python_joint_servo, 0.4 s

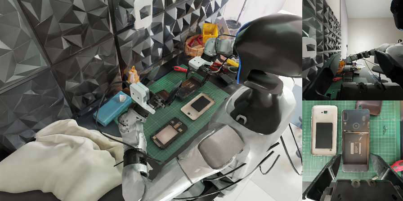R joints -48 -67 53 20 25 -2 70, 278 -194 28, 0 51 -86, 100 -2 -1, 69. L joints -27 65 -35 -18 -88 -23 -58, 222 53 266, 1 -85 52, -100 0 2, 81. Camera -38 367 663, 45 -43 -78, -69 -73 0
right.servo_j([-0.838, -1.169, 0.934, 0.358, 0.443, -0.028, 1.217])
right.gripper.move(0.069)
left.servo_j([-0.476, 1.141, -0.613, -0.318, -1.533, -0.408, -1.007])
left.gripper.move(0.081)

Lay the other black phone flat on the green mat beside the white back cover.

right.servo_j([-0.840, -1.148, 0.949, 0.392, 0.413, -0.028, 1.191])
right.gripper.move(0.055)
left.gripper.move(0.082)
